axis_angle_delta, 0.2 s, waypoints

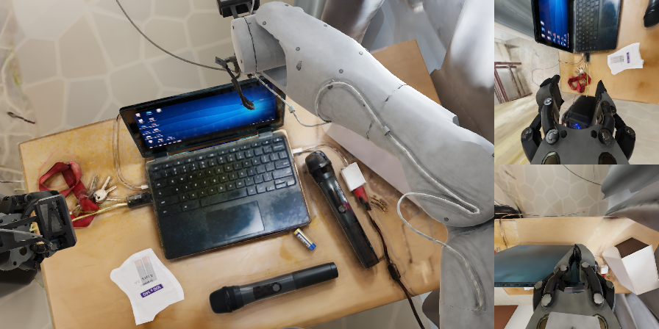R 612 -160 179, 29 -1 -96, 0 -100 1, 0. L 412 215 276, 32 -53 -79, -93 0 -38, 62. Camera 212 -29 1104, 24 -7 -97, -27 -96 0

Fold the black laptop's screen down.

right position: -3.0 0.2 1.1; rotation: -0.06 0.35 0.93 3.2
left position: 0.0 0.0 0.0; rotation: -0.82 0.37 -0.45 0.1; gripper: 6.2
